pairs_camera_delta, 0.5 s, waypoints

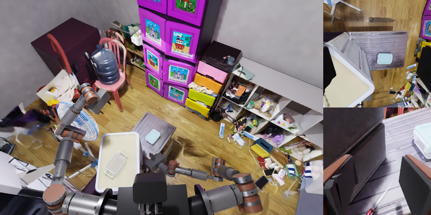R -105 391 1436, -60 -22 77, 76 -46 46, 38. L -375 0 1189, 7 36 93, 53 -80 28, 71. Camera 1548, 0 -54 -84

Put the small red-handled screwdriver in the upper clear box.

R: position x=+8 y=+95 z=+35 rotation rx=-3.3 ry=+1.5 rz=-2.4 grip=+1 | L: position x=+0 y=+0 z=+0 grip=+1
